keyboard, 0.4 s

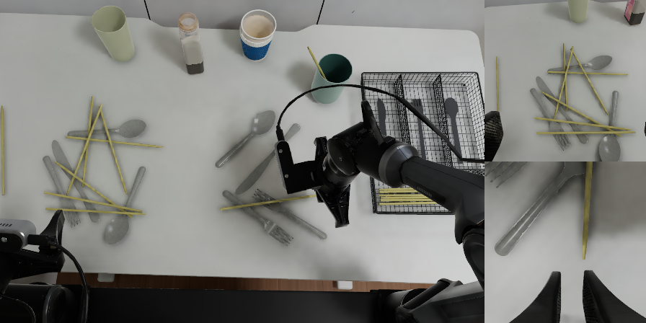R 168 774 212, -2 100 -3, -17 3 99, 15. L -297 578 119, 1 56 83, 100 4 -3, 100. Camera 845, 2 94 33, 100 -2 0

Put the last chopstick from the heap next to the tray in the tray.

R> a21 f2 x1
